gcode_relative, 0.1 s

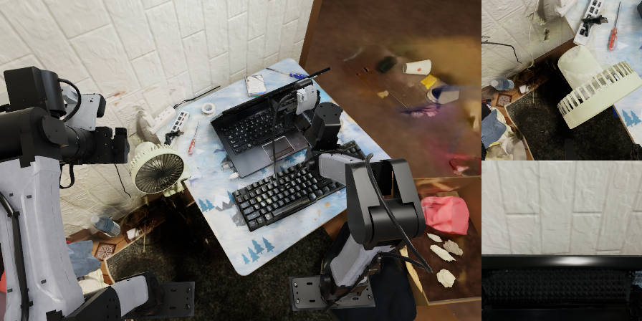R 501 -145 193, 92 38 -9, 39 -92 2, 93. L 276 276 309, 45 0 -89, -1 -100 -1, 93. Camera -33 7 818, 47 -2 -88, -5 -100 0

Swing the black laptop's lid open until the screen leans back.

T1 G91 G1 X10.2 Y4.8 Z-2.8 A0.0 B0.9 C0.0 S93.7
T2 G91 G1 X0.0 Y0.0 Z0.0 A0.0 B0.0 C0.0 S93.9
